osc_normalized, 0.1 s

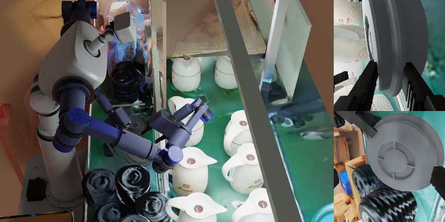R 298 -139 157, -71 0 -71, 71 0 -71, 81. L 202 -97 96, 53 -66 -53, -43 32 -84, 20. Camera 271 -1568 1774, 5 70 -71, 100 -7 0

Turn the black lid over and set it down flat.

[0.000, 0.000, 0.000, 0.000, 0.000, 0.000, -1.00, -0.019, 0.017, 0.044, -0.079, 0.049, 0.046, 1.00]
